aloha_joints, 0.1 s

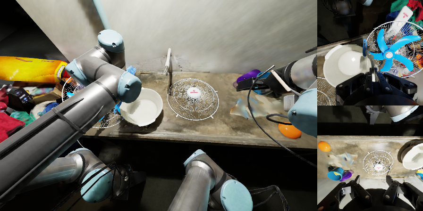R joints 46 -127 111 -94 -70 -41, 369 -322 420, 47 2 -88, 0 100 2, 88. L joints 61 -102 108 -96 -72 -9, 455 265 296, 15 28 -95, 32 90 31, 10. Camera 71 -1 772, 51 8 -86, 7 -100 -5
[1.056, -1.775, 1.883, -1.672, -1.255, -0.163, 0.12, 0.796, -2.225, 1.944, -1.640, -1.225, -0.708, 1.00]

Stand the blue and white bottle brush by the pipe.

[1.089, -1.600, 1.832, -1.951, -1.156, -0.233, 0.00, 0.796, -2.225, 1.944, -1.640, -1.225, -0.708, 1.00]
